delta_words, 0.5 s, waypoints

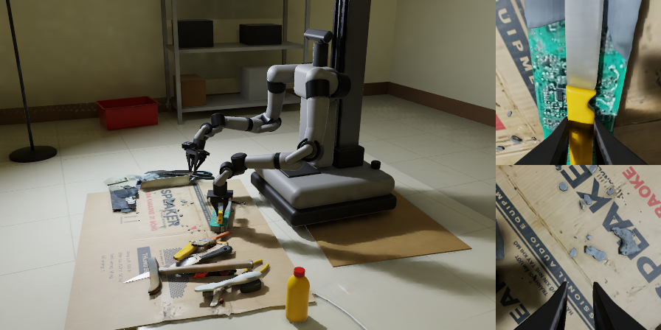R -245 729 1940, -21 87 -45, -91 -1 41, 21. L -110 831 1705, 0 100 0, 100 0 -1, 20. Camera 879, 0 34 94, 100 0 0

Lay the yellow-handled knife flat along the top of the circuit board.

R right 0 tipaway 0 open 1 L near 1 tipaway 0 open 20
